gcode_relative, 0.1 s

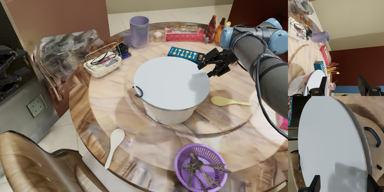R 645 -410 231, 2 79 -62, -2 -61 -79, 70. L 507 202 489, 80 -56 -24, 14 -23 96, 50. Camera -4 -23 854, 66 -13 -74, -19 -98 0

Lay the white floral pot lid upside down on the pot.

T1 G91 G1 X-0.2 Y-2.7 Z0.0 A0.0 B0.0 C0.0 S70.0
T2 G91 G1 X0.0 Y0.0 Z0.0 A0.0 B0.0 C0.0 S50.5
